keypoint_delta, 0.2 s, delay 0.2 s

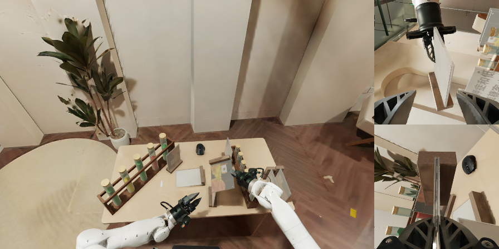R 215 954 586, -57 36 74, 50 87 -3, 6. L 36 1002 465, 81 -21 55, 26 96 -2, 43. Camera 1243, -1 71 71, 100 2 0

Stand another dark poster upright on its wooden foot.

R430509509493465503478458504 L504468491500494501502505500
